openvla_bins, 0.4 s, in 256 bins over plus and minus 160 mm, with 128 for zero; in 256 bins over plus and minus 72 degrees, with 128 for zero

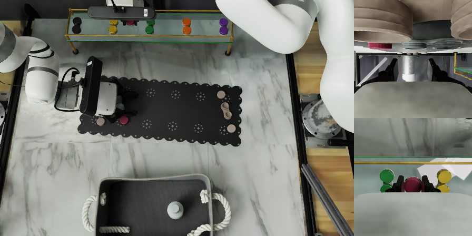R -144 -302 988, 1 34 94, -100 -1 1, 27. L -134 -43 1013, 94 13 31, 2 -94 34, 52. Camera 978, -1 -34 -94

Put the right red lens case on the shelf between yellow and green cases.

127 137 161 128 129 131 61 128 128 128 128 128 128 149
